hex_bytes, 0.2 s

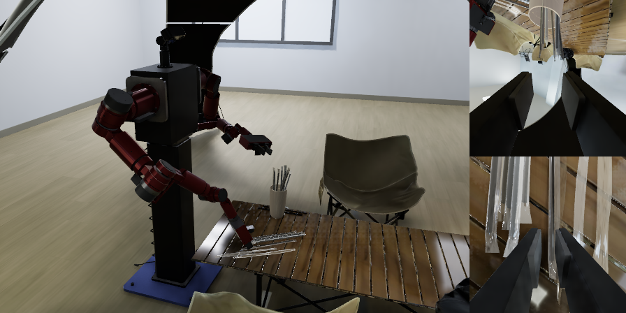R 57 958 1534, 41 90 14, 32 0 -95, 14. L 158 690 1957, 49 21 -85, 84 16 52, 31. Camera 976, 0 34 94, 100 0 0

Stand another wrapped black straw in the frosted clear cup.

7F4818807805806802D578008008008008008009FC
